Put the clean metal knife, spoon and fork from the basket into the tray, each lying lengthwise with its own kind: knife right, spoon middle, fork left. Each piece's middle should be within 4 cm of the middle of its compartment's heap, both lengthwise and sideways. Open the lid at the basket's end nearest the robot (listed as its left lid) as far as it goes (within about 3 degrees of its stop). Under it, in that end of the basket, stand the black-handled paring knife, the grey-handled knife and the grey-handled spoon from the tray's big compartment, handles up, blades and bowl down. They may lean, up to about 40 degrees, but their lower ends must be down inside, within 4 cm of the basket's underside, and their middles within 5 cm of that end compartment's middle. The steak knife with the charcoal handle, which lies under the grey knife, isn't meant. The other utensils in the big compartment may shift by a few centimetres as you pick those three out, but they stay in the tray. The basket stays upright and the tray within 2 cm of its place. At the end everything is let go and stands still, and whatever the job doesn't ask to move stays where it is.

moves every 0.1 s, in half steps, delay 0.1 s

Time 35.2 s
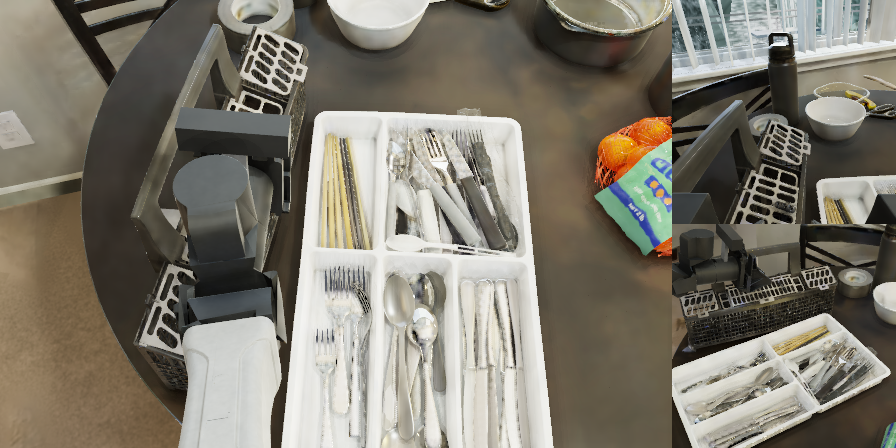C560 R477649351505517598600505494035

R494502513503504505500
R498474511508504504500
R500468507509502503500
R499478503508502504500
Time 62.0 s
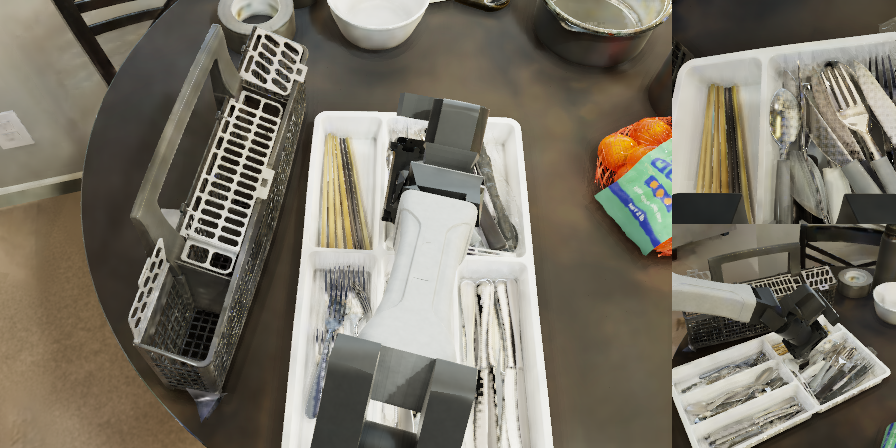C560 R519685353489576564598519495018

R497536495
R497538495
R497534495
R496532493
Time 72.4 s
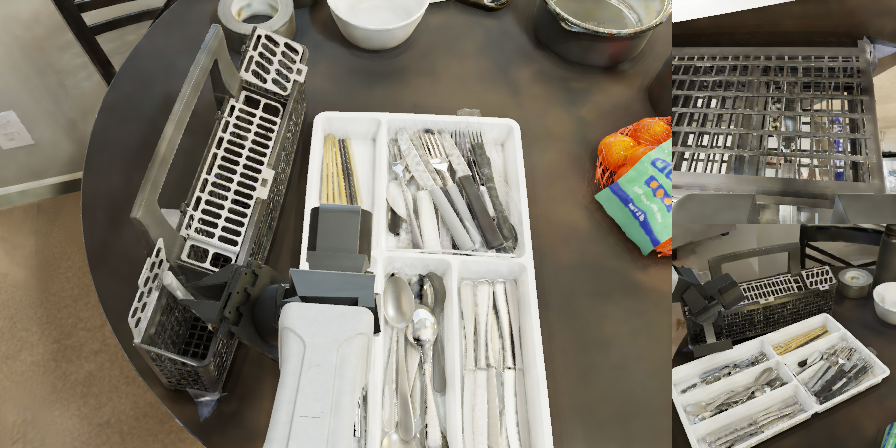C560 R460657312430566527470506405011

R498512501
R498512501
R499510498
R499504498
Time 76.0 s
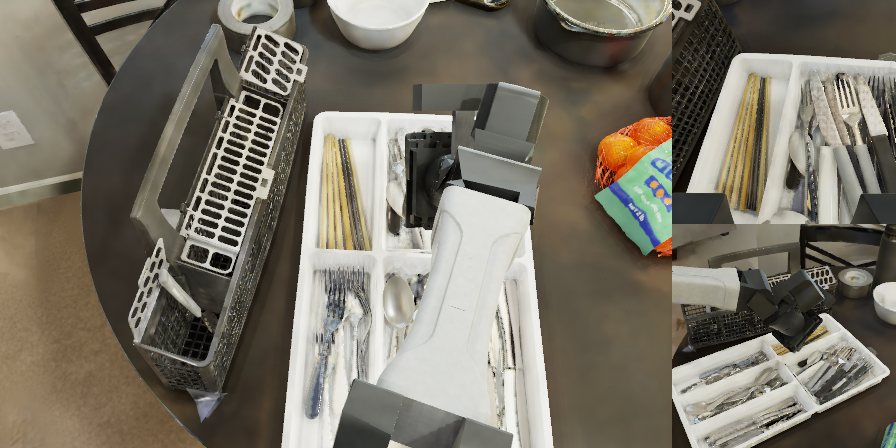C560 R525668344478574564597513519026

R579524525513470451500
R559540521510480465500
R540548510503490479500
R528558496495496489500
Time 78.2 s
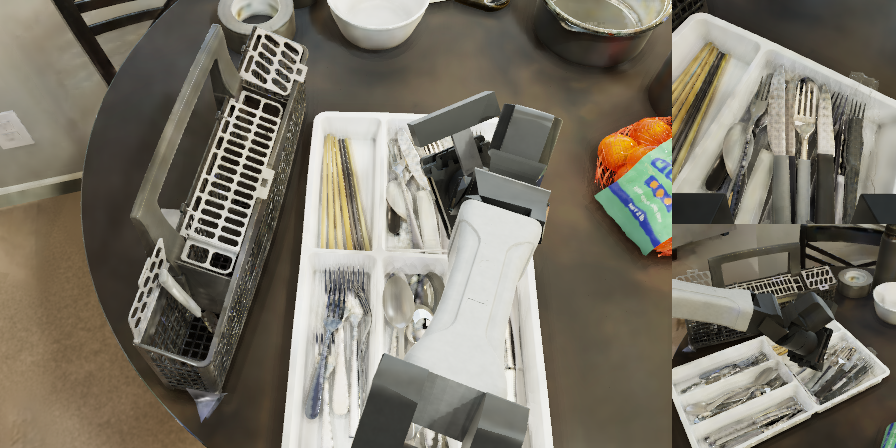C560 R538679349487573568592484535026

R495542496
R493534497
R494526499
R494520499
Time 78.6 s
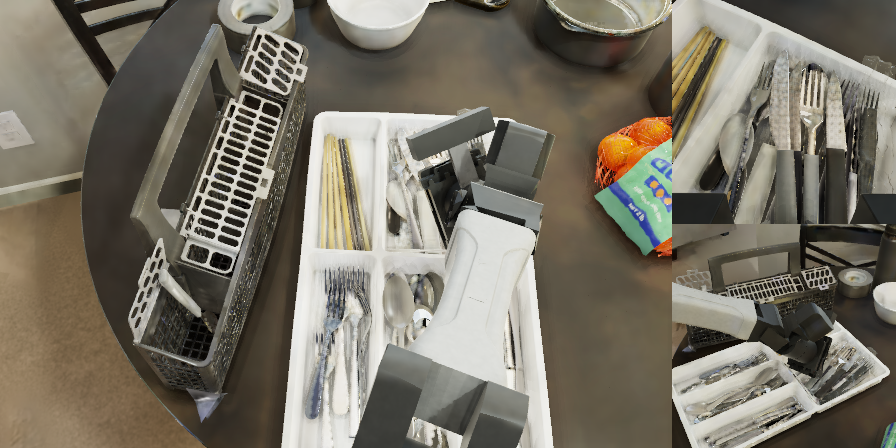C560 R538685349486573567592485536026

R494518499
R496514498
R495514496
R495514496
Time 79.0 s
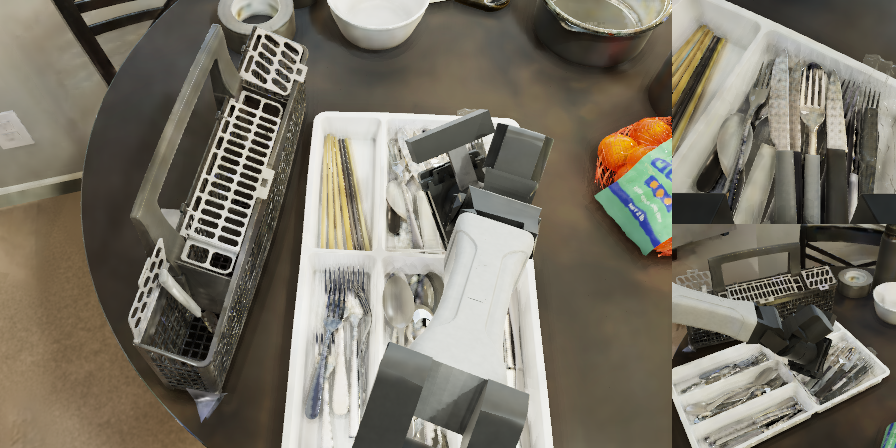C560 R538686349486573567592484536026

R495514496
R495514496
R495514496
R493514497
R495514496
R495514496
R495510496
R498510497
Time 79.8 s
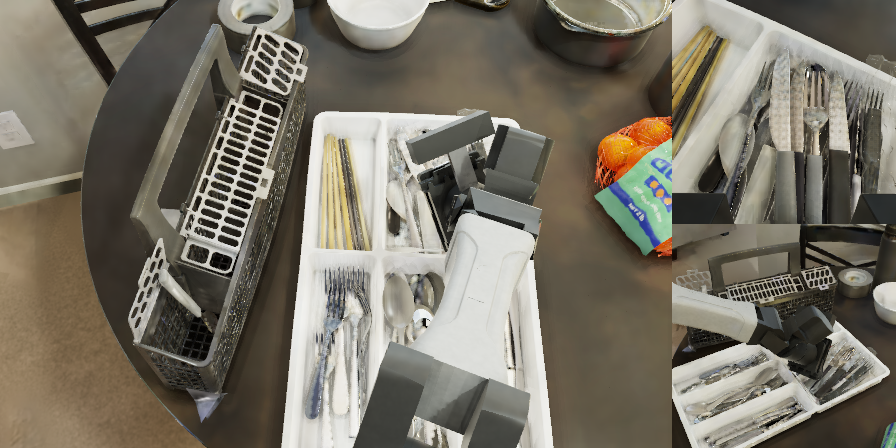C560 R537686349485572567592485536026

R498510497
R498510497
R501508497
R501508497
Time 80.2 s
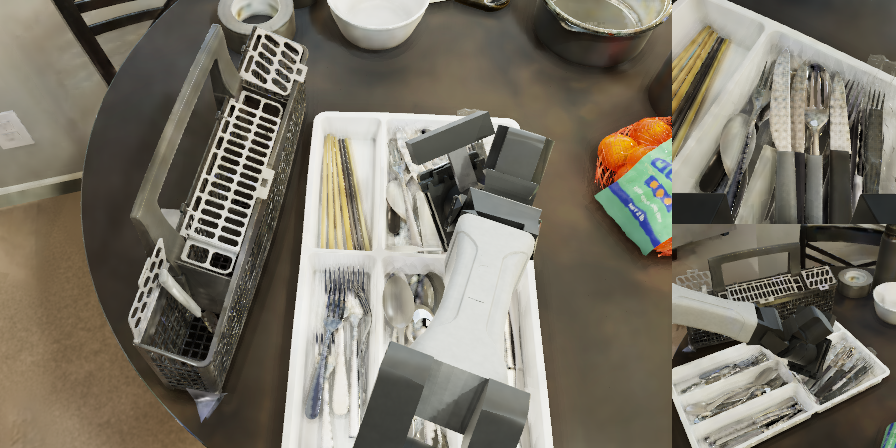C560 R537686349485572567592485536026

R501508497
R501508497
R501508497
R501508497
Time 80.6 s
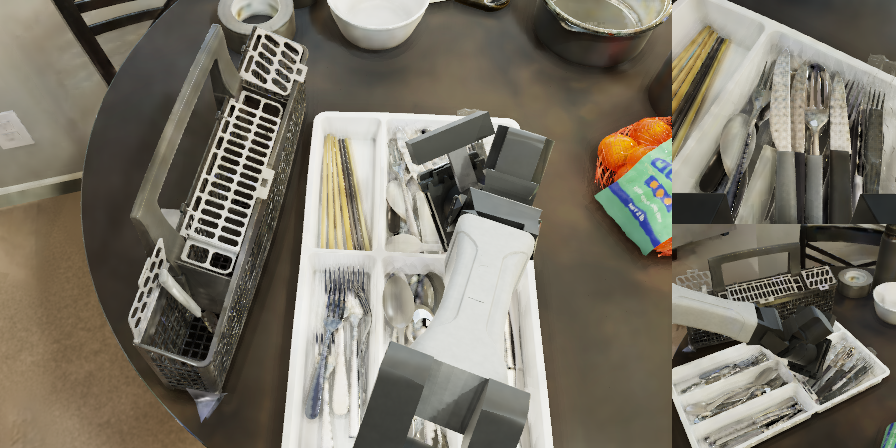C560 R537686349485572567592485536026

R501508497
R501508497497500499474
R501508497497500499474
R501506497497500499486
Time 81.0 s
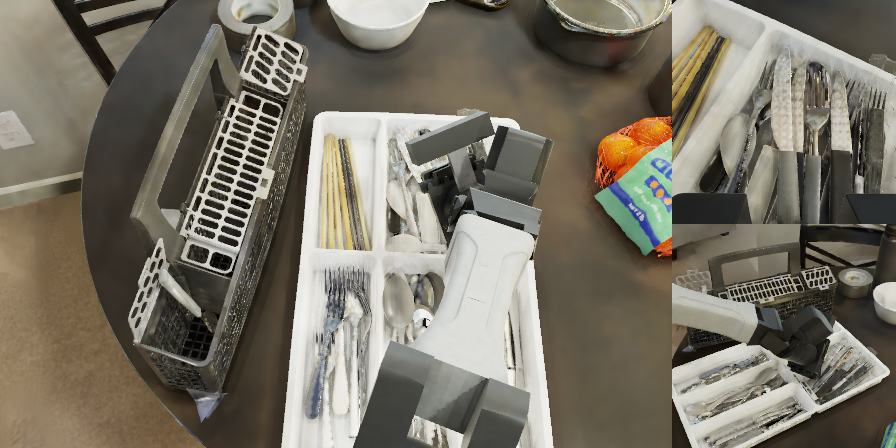C560 R537686349485572567592486537015

R501506497497500499486
R501506497497500499486
R501498497504500502490
R501492497511500505490
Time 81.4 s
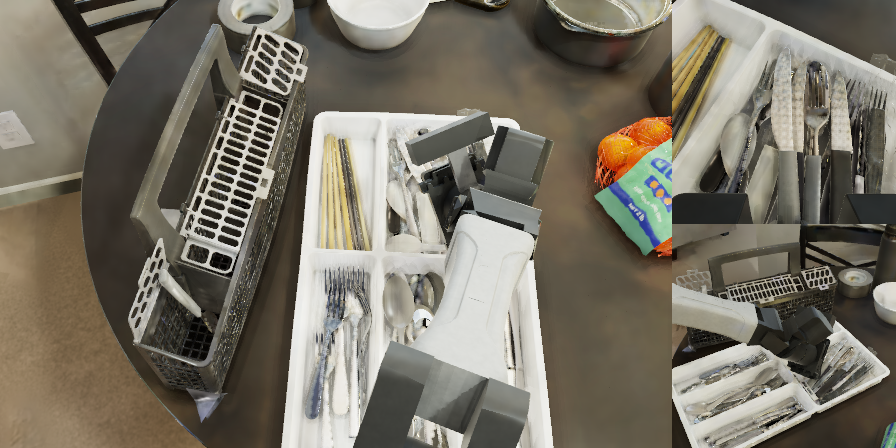C560 R537686349484572568592485537015

R497474499518500510490
R492456503525502512490
R484428513522500512490
R479398519521500510490
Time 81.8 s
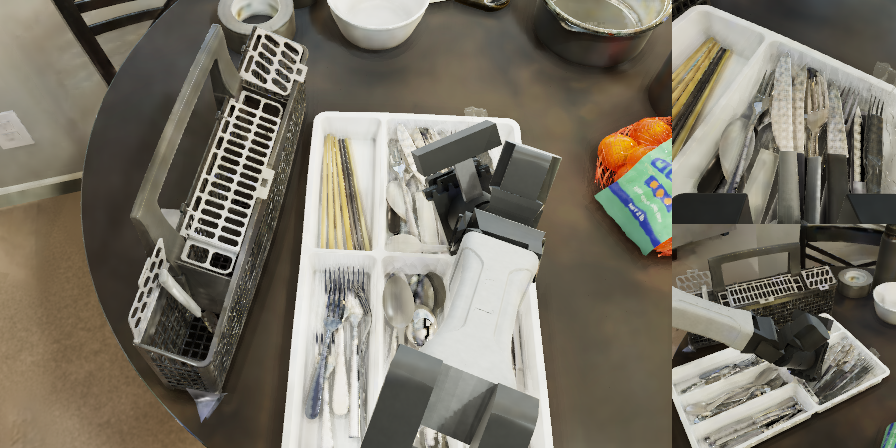C560 R538687350482565574592485536015

R474370508520500508490
R472344497522500505490
R466328477526498502490
R465320468531498499490
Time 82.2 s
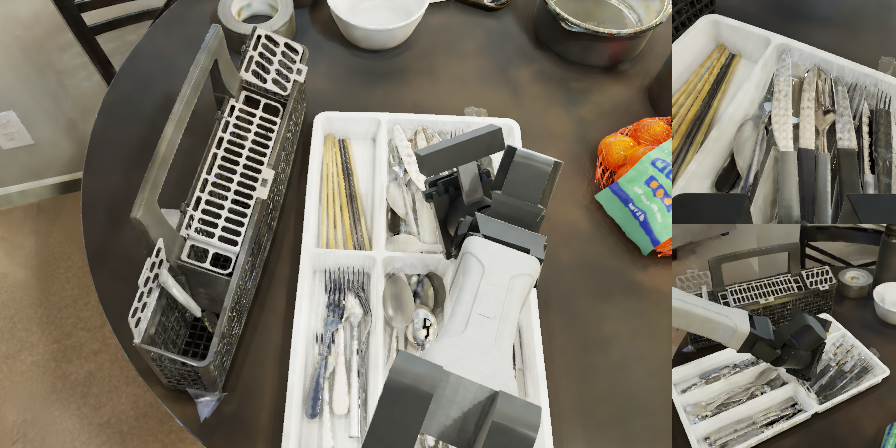C560 R535684347479565573593491535015

R466340467528498498490
R473370477523500499490
R483396497521498498490
R489406505519498497490
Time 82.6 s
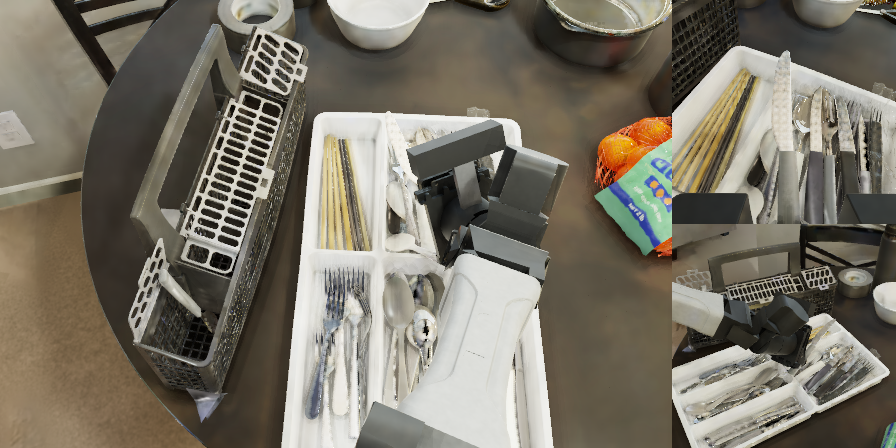C560 R531673341478561576594491534015

R492406510521498496490
R492406510521498496490
R492404510521498496490
R492400513521498496490
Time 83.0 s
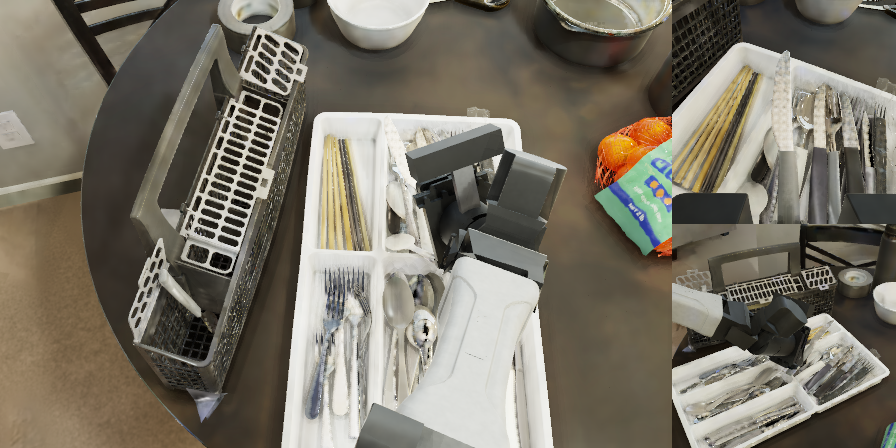C560 R531674340478562576594492534015

R494406513521498496490
R498422511518498495490
R498450508512500497490
R499476506
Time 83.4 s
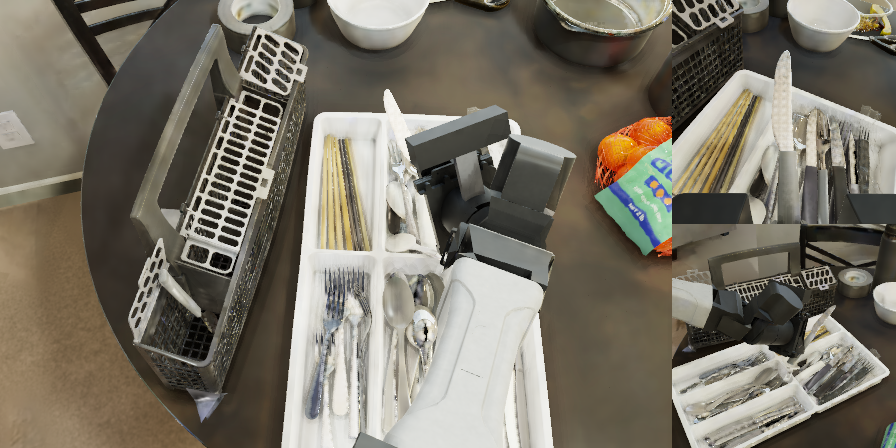C560 R530664341479556580593487534015

R499492503
hold
hold
hold
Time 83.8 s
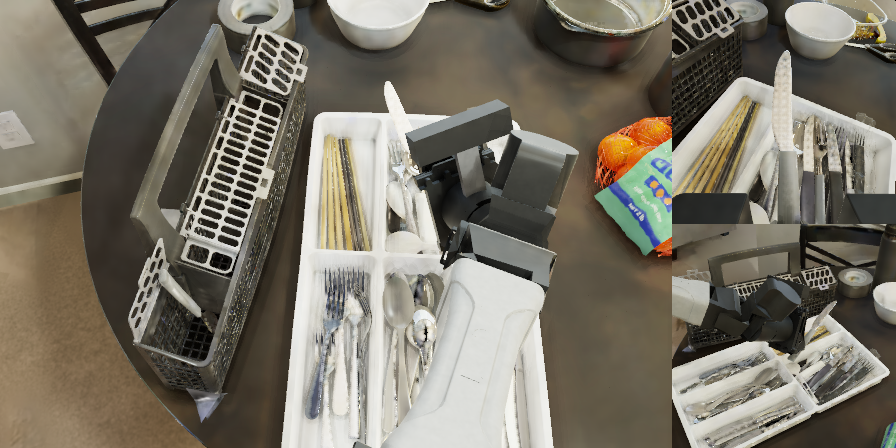C560 R530662341479555581593487533015

hold
hold
R502498503
R502498503
hold
R502498503
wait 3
